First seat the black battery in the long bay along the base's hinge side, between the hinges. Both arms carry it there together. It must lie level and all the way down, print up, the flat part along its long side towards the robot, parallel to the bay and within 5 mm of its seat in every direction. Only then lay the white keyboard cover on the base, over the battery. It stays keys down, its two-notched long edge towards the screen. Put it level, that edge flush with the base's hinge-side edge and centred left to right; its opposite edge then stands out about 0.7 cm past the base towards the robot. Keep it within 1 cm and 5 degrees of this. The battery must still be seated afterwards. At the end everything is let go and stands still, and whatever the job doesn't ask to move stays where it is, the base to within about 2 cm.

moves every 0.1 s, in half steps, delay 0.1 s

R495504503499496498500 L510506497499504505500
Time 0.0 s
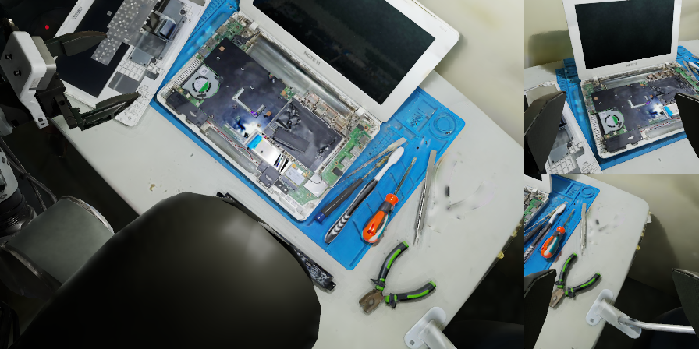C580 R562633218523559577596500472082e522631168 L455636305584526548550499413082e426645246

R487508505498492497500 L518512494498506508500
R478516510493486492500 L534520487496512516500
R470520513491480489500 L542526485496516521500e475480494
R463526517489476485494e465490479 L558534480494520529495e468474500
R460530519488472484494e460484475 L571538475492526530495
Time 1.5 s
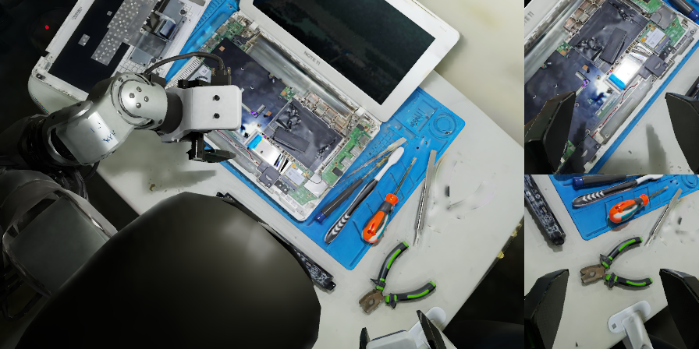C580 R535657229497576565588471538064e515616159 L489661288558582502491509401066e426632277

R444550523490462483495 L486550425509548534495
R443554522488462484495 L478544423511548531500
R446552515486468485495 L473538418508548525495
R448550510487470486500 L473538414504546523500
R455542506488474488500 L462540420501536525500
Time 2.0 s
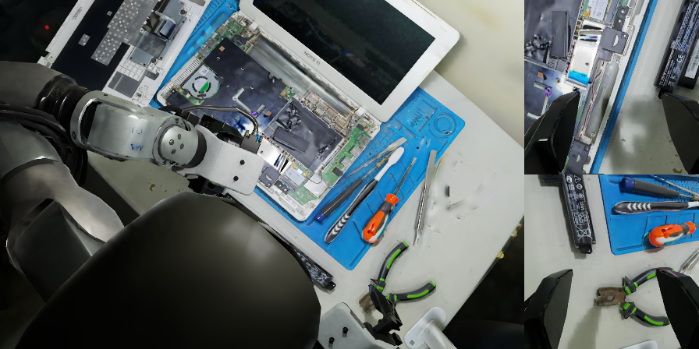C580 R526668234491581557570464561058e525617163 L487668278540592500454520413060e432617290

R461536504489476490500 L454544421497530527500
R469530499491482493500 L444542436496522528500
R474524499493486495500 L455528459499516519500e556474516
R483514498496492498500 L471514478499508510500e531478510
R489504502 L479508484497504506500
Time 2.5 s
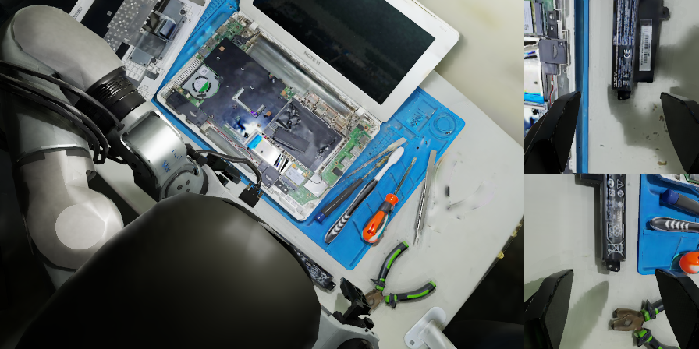C580 R520674235489585551559464572058e528623166 L482674267528596496437515423060e445607297

R494498501 L485504490
R495496503 L498498497e500506500
R495496503 L502498496e497510499
R495496503 L503498498e496514500
R495496503 L505496501
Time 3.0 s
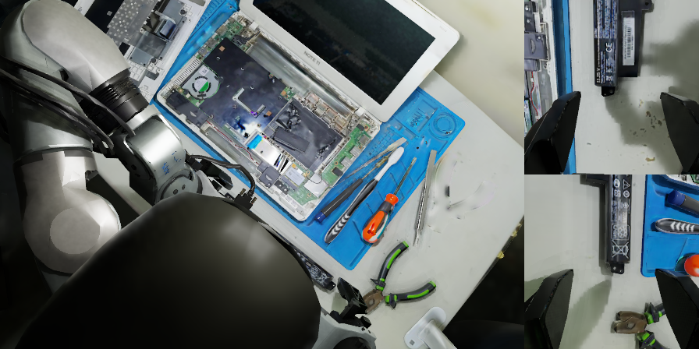C580 R520675235489586550559465573058e528623167 L479675266524597494438511423060e447605297

R497496502 L505494501
L497498495
L496500493e497510499
L497500495e495512499
L498500497e493514500
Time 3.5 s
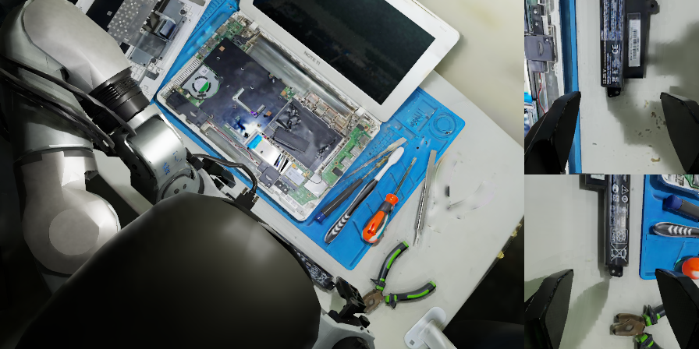C580 R519674235489585551559464573058e527624167 L480674266525597495437512423060e447605298

L503496501
L502496499
L497500495
L493502492e495512499
L497500495e495512499
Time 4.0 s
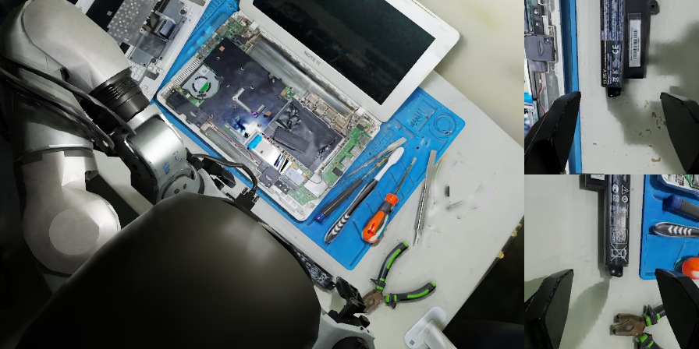C580 R519674235489585551559464573058e527624167 L480674266525597495437512423060e447605298

Le495510499
Le495510499
Le495510499
R500510507500500500489 L504510495
R501522513500500500489 L506522494
R501534518498500501485 L510536497500498500500
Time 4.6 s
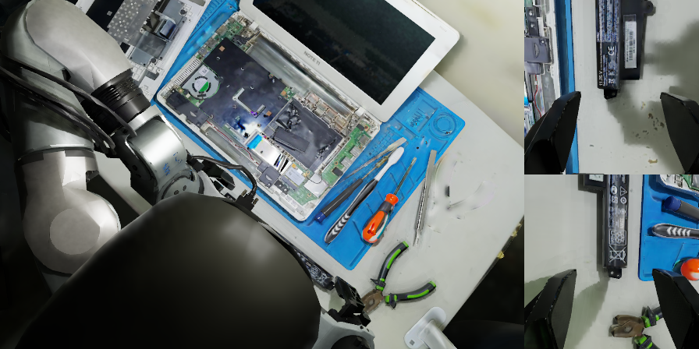C580 R519675236489585552559464572051e527625167 L480675265525597493436511424060e448606298

R498540517498500501490 L519546512504492500500
R496538516498498501491 L519548521507490500500
R496534514497498499495 L519544524509492499500
R497528511e487524514 L516538528509492499495
R496524509e485522511 L513534527509494499495
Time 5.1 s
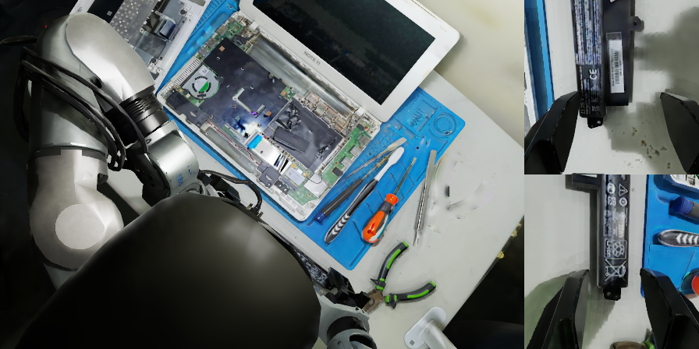C580 R519682241489585551559464573035e527631172 L482682262526596491436510424058e452613298

R496516505 L507526524508494502500
R503508501 L498522520506494506500
R501506497498500501474 L501514522506494503474
R501506497498502501474 L502512524508494502474
R499502498500502500485 L501510522506494503484
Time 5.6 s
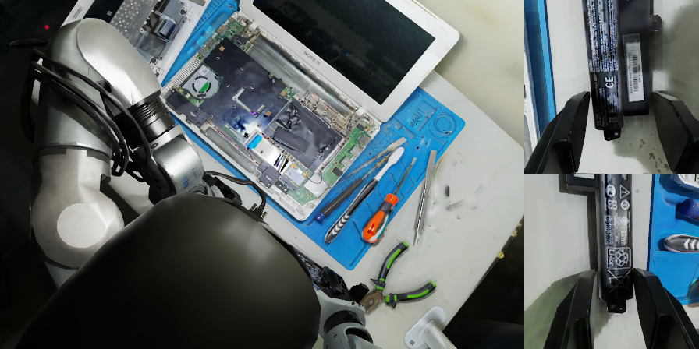C580 R519684241488585551558464573023e525633173 L483684262527596492436512424041e453615297

R500502500500502500486 L500510521506494503489
R500502500500502500486 L499510519505494501489
R500502500500502500486 L499510519505494501489
L499510519504494502490
L499510519505496504490
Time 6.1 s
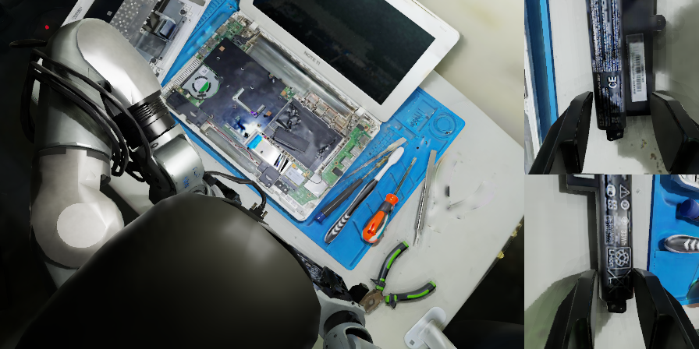C580 R519684241489585551558464573023e525633173 L483684262527596492436511424041e453615297

L499510519505496504490
L498510517506496503490
L499510519505496501490
L498510517505496501490
L498510517504496502490
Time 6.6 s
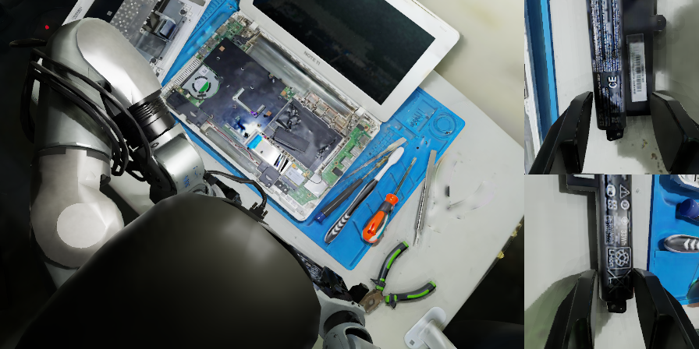C580 R519684241489585551558464573023e525633173 L483684263527596492436511424041e453614297

L498510517506494503490
L499510519506494503490
L498510517506496503490
L498510517504496502490
L498510517504496502490
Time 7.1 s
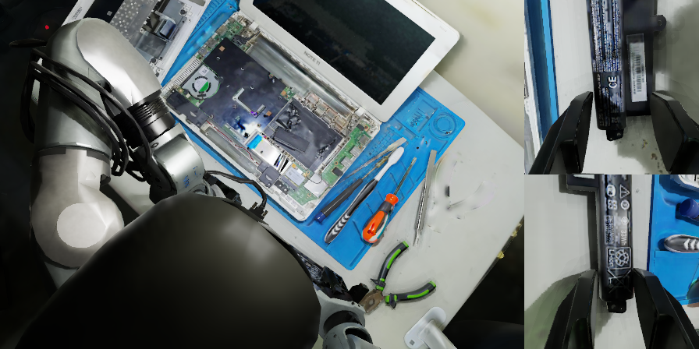C580 R519684241489585551558464573023e525633173 L483684263527596492436511424041e453614297

L498510517504496502490
L498510517506496503490
L498510517506496503490
R498488501 L497496518506496503490
R498476504 L497482518504496502490
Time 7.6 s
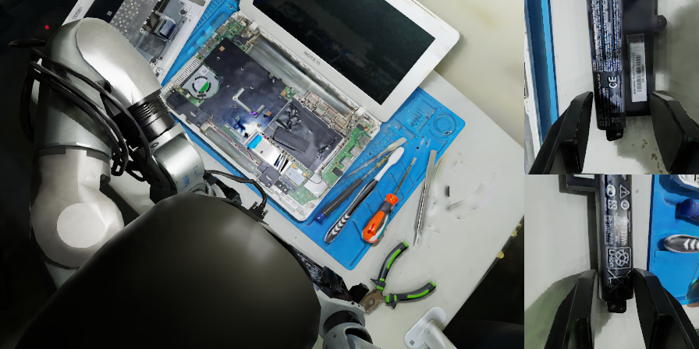C580 R519684241489585551559464572023e526634173 L484684263527596492437511423041e453613298

R498450508 L497456523
R498432513 L497438527
R505428536 L501436550
R510434557 L505442569504498500490
R513458582501502497490e519550604 L514464599508500502490
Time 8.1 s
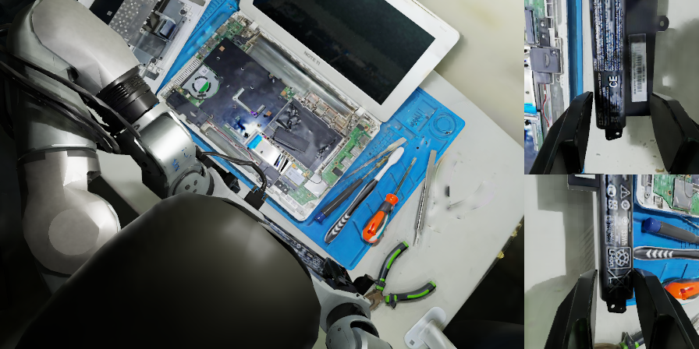C580 R519671248488585552558464573023e528636181 L483672270527596493438511422041e448604297

R519476596e517540615 L522484612511502503490
R526494603500504496490 L526498624514502508490
R529496606501504495490 L529498624514500508490
R528502604501504495490 L526500624515498510490
R528502604 L524500625515498510490e520512507
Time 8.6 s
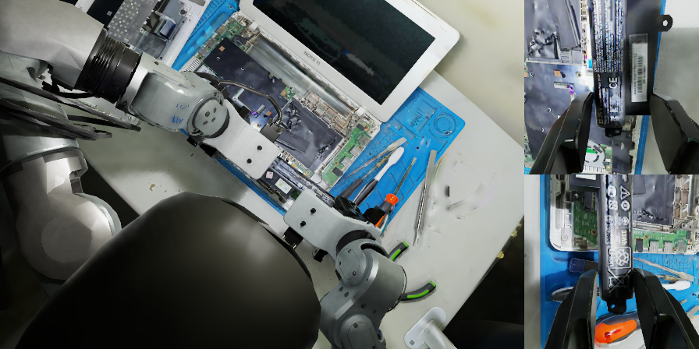C580 R522669268490585552559463572023e531643202 L487671291522598500437514424041e443598296

R529500606504502495490 L526500624516498507490e523516507
R530498607506504494490 L527496626516498504490
R532496606506504494490 L528494623513498502490
R530498603504504495490 L526496619511498498490
R526504592505502497490 L520502606507498496490
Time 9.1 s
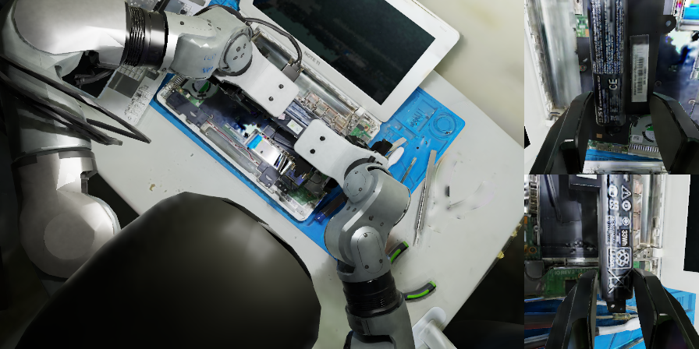C580 R527671293494585553559460570023e530639222 L493673316516598507435516425041e450602298

R520508581506502499490 L515506598504500495490
R516512563506502499490 L510510577503498494490
R513514550506500499490 L508512560503498494490
R511516538 L503512549504496495490
R509514532 L504512542504498495490
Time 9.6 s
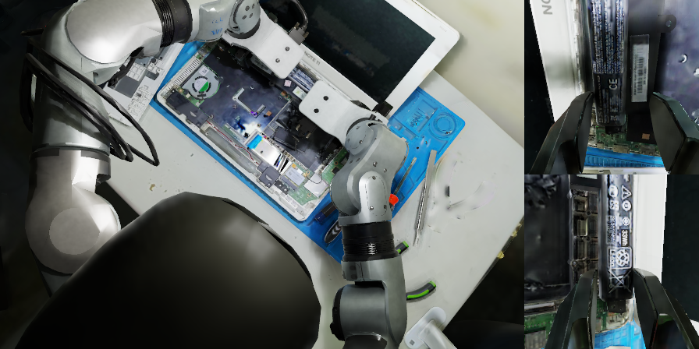C580 R529677304495584553560460570023e527635233 L495679328518598506435516426041e456609298

R507502524 L501500534507498496490
R506490518506500499490 L500492528507496496490
R505484516506500499490 L498492524508494498490
R504482514506500499490 L498492524508494498490
R505482513 L497492523508496498490
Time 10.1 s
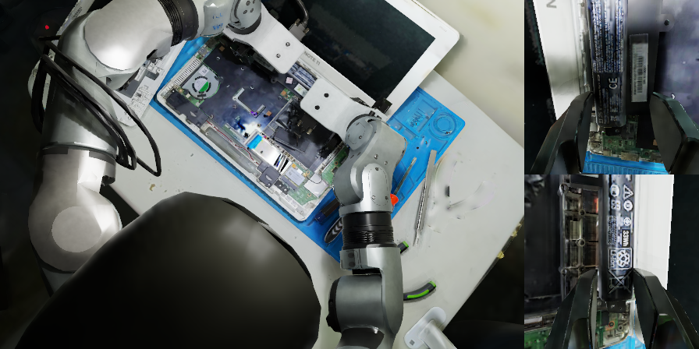C580 R530679305495585553559460570023e526634235 L495680329518598504434515426041e458611298

R504482511 L499492522508496498490
R502486511 L497492518504496500490
R502488508 L495494515504496500490
R502492503 L494494510
L496496505
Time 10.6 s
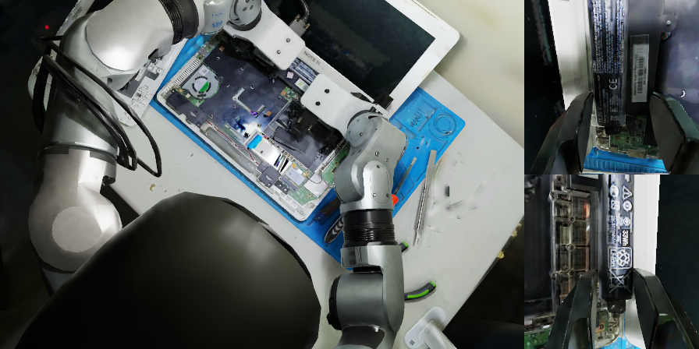C580 R530677307495583555559457569023e526633235 L496679331520598507435518426041e459611298

L498498504
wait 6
R502508496 L503500501
R500514493 L506502499
R500520493 L506508499
R500524493 L504512500
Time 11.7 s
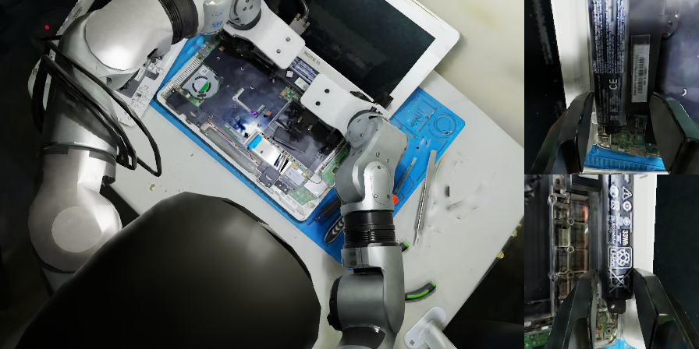C580 R530677307495582556559457568023e526633235 L496680331520598508435519426041e459611298

R500518496 L503510501
R497514495
R495510496
R495508496
R495508496
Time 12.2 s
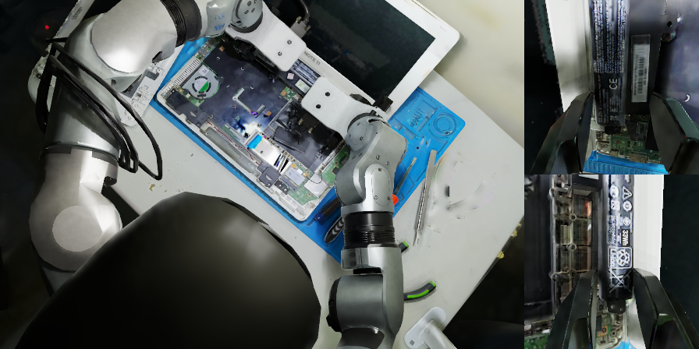C580 R530679307495582557559457568023e526634235 L496681331520598508435519426041e459612298

R495508496
R497508495
R497506495
R498504497
R498504497
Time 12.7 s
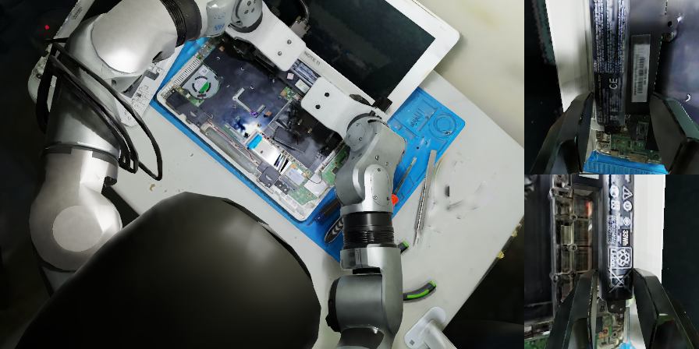C580 R530679307495582557559457568023e526634235 L496681331520598508435519426040e459612298

R498504497
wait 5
L499500498
hold
hold
R499500498500500500514 L499500498498500501514
R499500498500500500506 L500500500498500501508
L501500497
R496504498 L505502488
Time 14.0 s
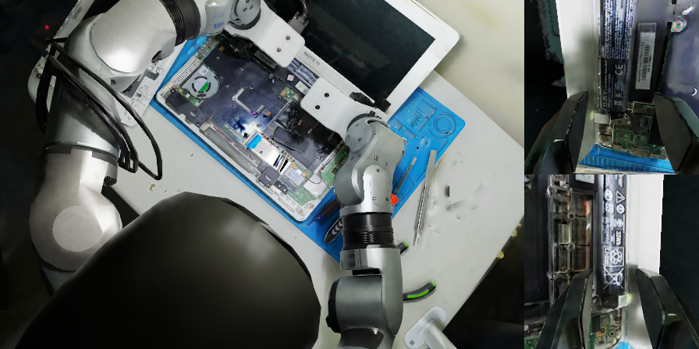C580 R530679307496582557559456568028e526634234 L495680333518598509437519424048e459612298

R497504499 L507502489
R497504499 L507502491
L506502494
R501500502 L504500495
R505500504 L501500495
